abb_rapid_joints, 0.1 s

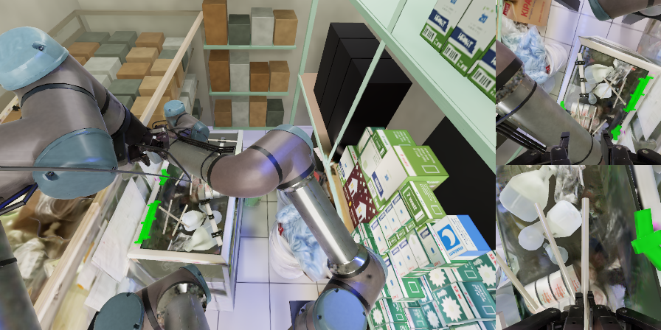R joints -43 -139 -61 -70 90 66, 641 220 52, 0 0 -100, 32 95 1, 6. L joints -61 -47 -99 -108 73 11, 279 171 483, 37 -13 -92, -24 94 -24, 36. Camera -110 -31 894, 66 -2 -75, -2 -100 1
T_ROB_R: MoveAbsJ [-43.4,-139.0,-61.2,-69.6,90.5,65.7], vmax, fine, tool0;
T_ROB_R: g_MoveTo 6.1;
T_ROB_L: MoveAbsJ [-61.3,-46.8,-99.4,-108.2,72.9,10.6], vmax, fine, tool0;
T_ROB_L: g_MoveTo 36.5;

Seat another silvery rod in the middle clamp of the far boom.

T_ROB_R: MoveAbsJ [-47.9,-139.3,-61.3,-69.1,90.4,84.2], vmax, fine, tool0;
T_ROB_R: g_MoveTo 0.0;
T_ROB_L: g_MoveTo 36.1;
